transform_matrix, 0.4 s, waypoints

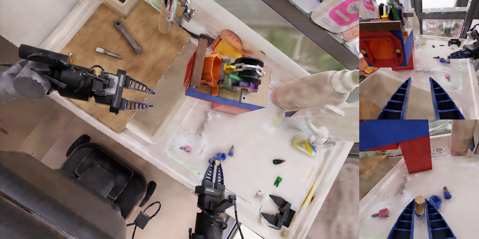R 300 -323 48, 89 33 -30, 29 -94 -17, 16. L 337 -11 161, 41 -90 -17, -91 -41 1, 33. Camera 249 -71 743, 15 -8 -98, 56 -81 15
right matrix: 0.341 0.288 0.895 0.300 -0.067 -0.942 0.329 -0.323 0.938 -0.172 -0.302 0.048; gripper: 0.016
left matrix: 0.076 -0.910 0.407 0.337 -0.156 -0.414 -0.897 -0.011 0.985 0.005 -0.173 0.161; gripper: 0.033

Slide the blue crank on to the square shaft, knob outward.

right matrix: 0.354 0.258 0.899 0.288 -0.102 -0.945 0.311 -0.325 0.930 -0.202 -0.308 0.045; gripper: 0.000
left gripper: 0.032
